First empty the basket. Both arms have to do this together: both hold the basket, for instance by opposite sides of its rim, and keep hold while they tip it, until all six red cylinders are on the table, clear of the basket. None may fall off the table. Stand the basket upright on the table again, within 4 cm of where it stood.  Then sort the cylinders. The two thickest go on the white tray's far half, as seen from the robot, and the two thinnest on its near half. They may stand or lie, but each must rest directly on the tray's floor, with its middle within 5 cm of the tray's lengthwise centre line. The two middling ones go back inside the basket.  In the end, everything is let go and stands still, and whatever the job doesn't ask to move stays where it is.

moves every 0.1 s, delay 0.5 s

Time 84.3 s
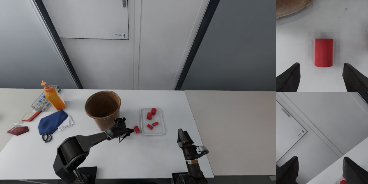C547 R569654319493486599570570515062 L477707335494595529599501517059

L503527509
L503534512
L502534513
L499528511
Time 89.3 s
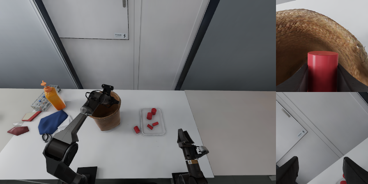C547 R569654319493486599570570515062 L454664377508583555597506477035

L497543495484484490490
L501544492483482490490
L504544490482481490490
L506544486481480490490
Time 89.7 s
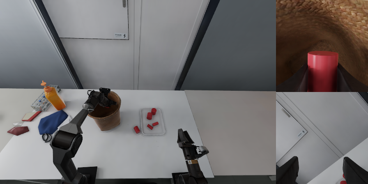C547 R569654319493486599570570515062 L447679379505591541599500488035

L508543485481479490490
L509538484482480491490
L510534484483481491490
L509526486486484493490
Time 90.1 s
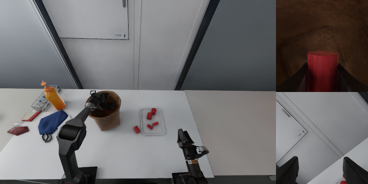C547 R569654319493486599570570515062 L445695377507597524599491508035

L508520488488487494490
L506514491491490496490
L506510492493492497490
L505504495496495497490
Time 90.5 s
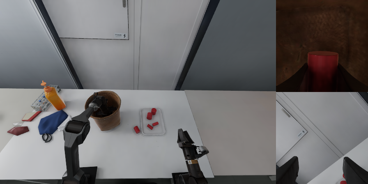C547 R569654319493486599570570515062 L447710372512599505594487532035

L504500497498497498490
L503499498
L503499498
L503499498
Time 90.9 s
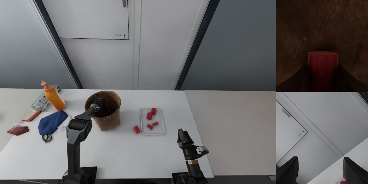C547 R569654319493486599570570515062 L448718368516599496588488547035

L503499498
L502499498
L502499498
hold
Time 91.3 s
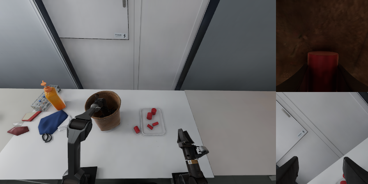C547 R569654319493486599570570515062 L449718368517598495586488549035

hold
hold
L500500500500500500514
L500500500500500500512
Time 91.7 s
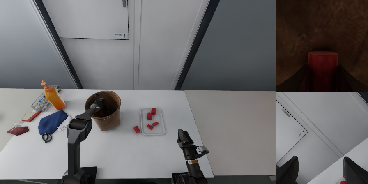C547 R569654319493486599570570515062 L449718367518598494586487550035

L500500500500500500509
hold
hold
hold
L498485501502501500500
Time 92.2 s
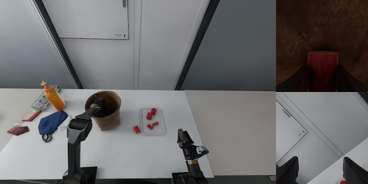C547 R569654319493486599570570515062 L449718367518598494586487550041

L497471501504502501500
L496454508510506502500
L495443516516509504500
L495438522521512505500
L497437523524514506500
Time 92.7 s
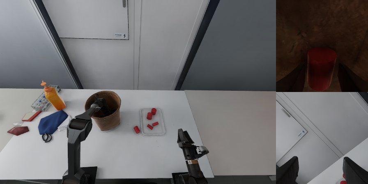C547 R569654319493486599570570515062 L449718367518598493586487550046

L500437523525516506500
L504437522526517507500
L508436522527518507500
L511435521528519507500
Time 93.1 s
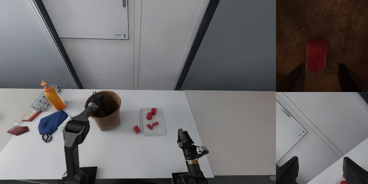C547 R569654319493486599570570515062 L449705369517598502588484545046

L516435518528521508500
L521435516528522508500
L531438511527525508500
L540442508527527508500
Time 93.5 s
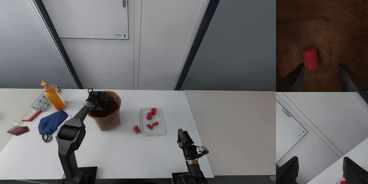C547 R569654319493486599570570515062 L448687375514597522594480527046

L552455501524530508500
L561466496522532508500
L567486489517534508500
L570502483513535508500
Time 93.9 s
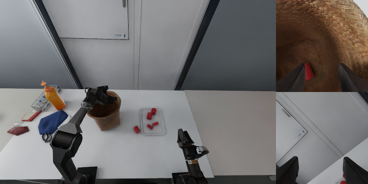C547 R569654319493486599570570515062 L453669379515589543599483500046

L566522477507532508500
L562536473502530508500
L552550472498526509500
L543559470495524510500
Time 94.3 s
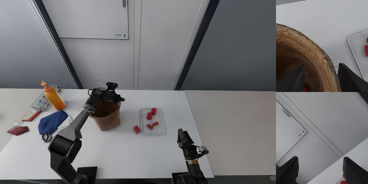C547 R569654319493486599570570515062 L470658378525580555594494465046

L531564469493520511500
L523567468491518511500
L514567468490515512500
L507566467490514512500
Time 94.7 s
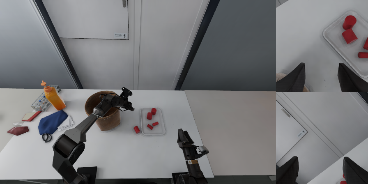C547 R569654319493486599570570515062 L491666370537580547575504434046

L503555471491512510500
L500545476493510508500
L502526487497506504500
L503511495500504501500
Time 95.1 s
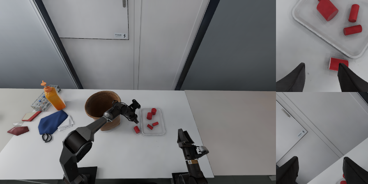C547 R569654319493486599570570515062 L500688358534590528558504419046

L505503501
L505500502
L505500502
L504500502
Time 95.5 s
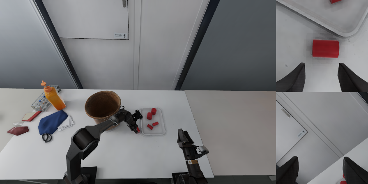C547 R569654319493486599570570515062 L499706348525596513548499412046

L504500501
L503501500
hold
hold
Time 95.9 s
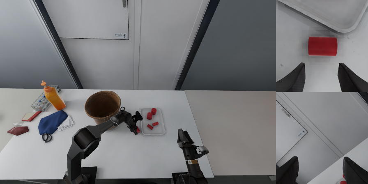C547 R569654319493486599570570515062 L499707347525596512547499412046

hold
hold
L504509502500499500524
L508517503499499500524
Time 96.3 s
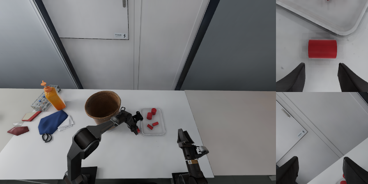C547 R569654319493486599570570515062 L500707347526596513546500411046

L512527505499499500512
L513530506
L512525507
L511519507
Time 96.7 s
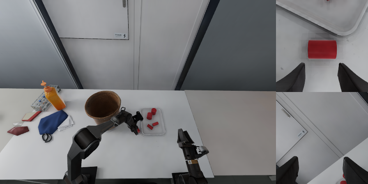C547 R569654319493486599570570515062 L500708347526596513546500411052

L508508507
L505500506
L504496505
L503495504
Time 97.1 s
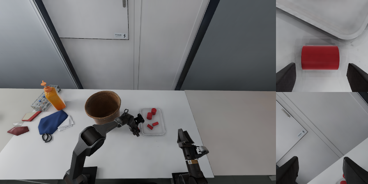C547 R569654319493486599570570515062 L503718347524596511546499411069

L503496504
L503496503
L502497503
L501498502
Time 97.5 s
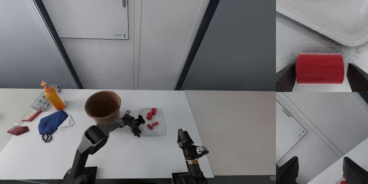C547 R569654319493486599570570515062 L504722348525596511546499411069

hold
hold
hold
hold
L500500500500500500460
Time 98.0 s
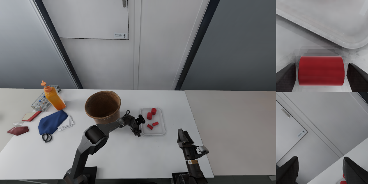C547 R569654319493486599570570515062 L505722349525596512546499411069

L500500500500500500460
L500500500500500500460
L500500500500500500460
L500500500500500500460
L500500500500500500460
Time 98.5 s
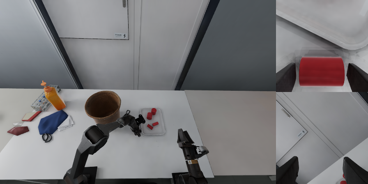C547 R569654319493486599570570515062 L505721349525596512546499411062

hold
hold
hold
hold
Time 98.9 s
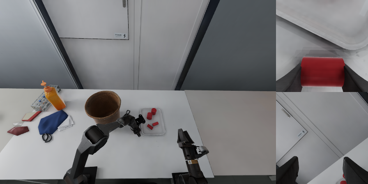C547 R569654319493486599570570515062 L505721349525596512546499411049

L498486499
L496472498
L492449498501498499490
L490431500503497498490
L487422506505492496490
L483420512506488494490
L478422518507483492490
L475424521508479491490
L471427523508475489490
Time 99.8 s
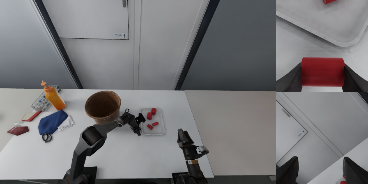C547 R569654319493486599570570515062 L505712348527596512547498412049

L468429525508472488490
L463437526507469488490
L460442527506468487490
L456453526504467488490
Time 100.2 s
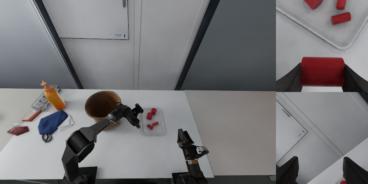C547 R569654319493486599570570515062 L501687353532592524558501419049

L453460525503466488490
L451472524501466489490
L450480523499465490490
L450492522497465491490
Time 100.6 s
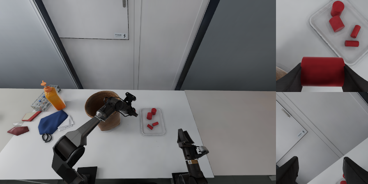C547 R569654319493486599570570515062 L493665361534584542580497440049

L449500521496465491490
L450514520494465493490
L451526519492465494490
L456536516491468496490
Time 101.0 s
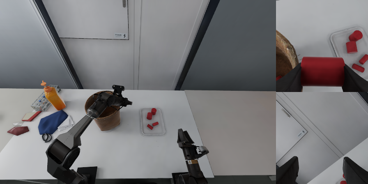C547 R569654319493486599570570515062 L479654370527579556595486474049

L460541513490470497490
L464544509490473499490
L467546506489475500490
L469548503489477501490
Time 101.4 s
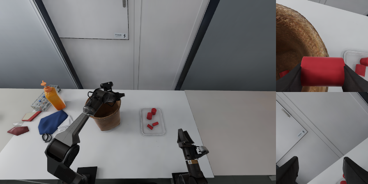C547 R569654319493486599570570515062 L464654377512579560596475513049

L471548501490478502490
L473549498490480503490
L474550497490481503490
L476550495490482504490
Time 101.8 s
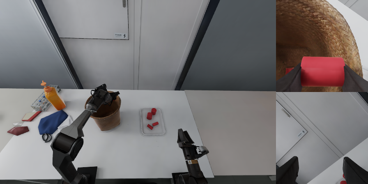C547 R569654319493486599570570515062 L453666381498585553585474545049

L477550493490483504490
L478550490490484505490
L478550488490484505490
L479548487490485506490
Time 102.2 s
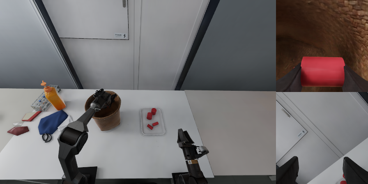C547 R569654319493486599570570515062 L446681382487590542573480566049

L479547486490485506490
L481541486492487506490
L482535485493489506490
L484526487494492505490
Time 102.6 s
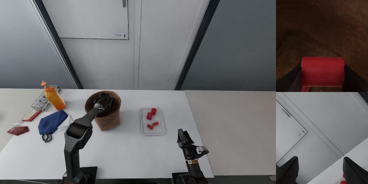C547 R569654319493486599570570515062 L441697381478593530560488579049

L486520490495493505490
L488512493497496504490
L490507494498497503490
L491503495498499503490
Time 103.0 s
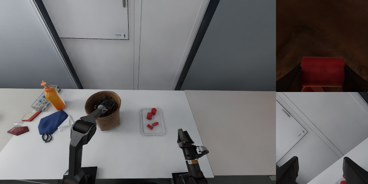C547 R569654319493486599570570515062 L438712378471594518548497588049

L491502496498499503490
L492501496498499503490
L491502496498499503490
L492502496498499502490
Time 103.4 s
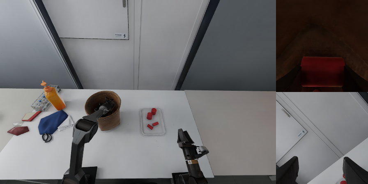C547 R569654319493486599570570515062 L436718376468594513543502590049

L495501496
L497501497
hold
hold
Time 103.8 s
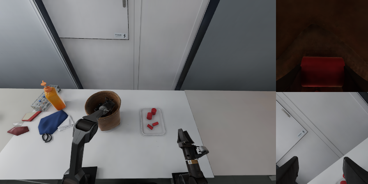C547 R569654319493486599570570515062 L435718375468594513543502590049

hold
hold
L500500500500500500514
L501500500500500500512
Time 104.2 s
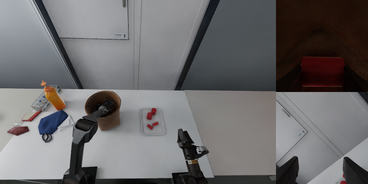C547 R569654319493486599570570515062 L434718375466593512542504591049

L500500500500500500509
hold
hold
hold
L503486500502502499500
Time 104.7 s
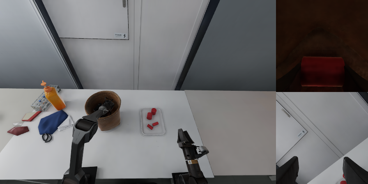C547 R569654319493486599570570515062 L434718374466593511542504591054

L506473499504505498500
L511456503509511496500
L516444508513517494500
L519440512516521494500
L521440514518523494500
L521440512519523495500
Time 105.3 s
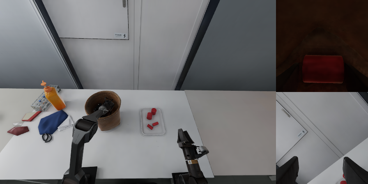C547 R569654319493486599570570515062 L433717374466593512542504591059

L521439509520523496500
L518438504520523497500
L517437501520523498500
L513437495521522500500
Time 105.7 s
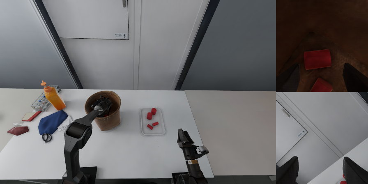C547 R569654319493486599570570515062 L436701375473592527556492583059

L510437490521520501500
L503438480522519503500
L499438473523519505500
L493442460524519507500
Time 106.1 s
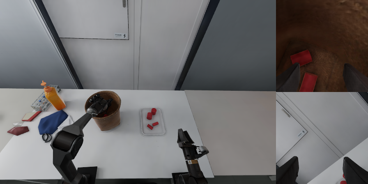C547 R569654319493486599570570515062 L440683377485586549574476564059

L490446451525518509500
L486458442525515510500
L484468437524513510500
L483485435523510511500
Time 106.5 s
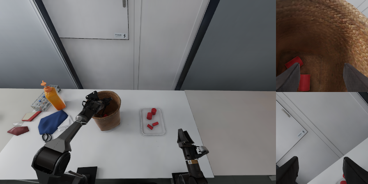C547 R569654319493486599569570515062 L441665372496574568586468540059

L483497434522508511500
L484513437521505510500
L484523441520504511500
L487533450519502510500
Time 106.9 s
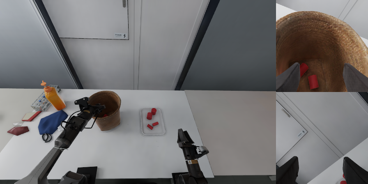C547 R569654319493486599569570515062 L436651354502556583595472516059

L488538458519500511500
L491536471516500509500
L494531481514499508500
L498513491511500505500
